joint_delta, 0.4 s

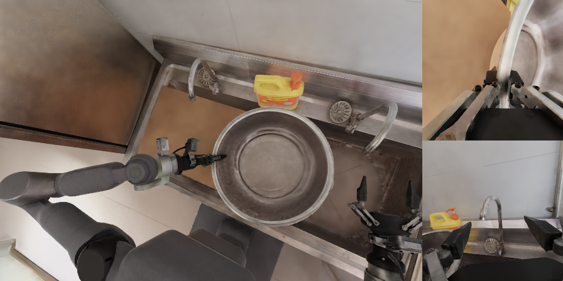R joints -102 62 72 134 48 -15 -18, 430 -330 266, 97 26 1, 26 -97 -1, 88. L joints 151 7 -103 -141 -152 3 -35, 341 96 108, 42 -56 -72, 21 -71 68, 13. Camera 350 -87 863, 4 31 -95, 36 -89 -28

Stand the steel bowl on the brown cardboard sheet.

L509229498483532642533487
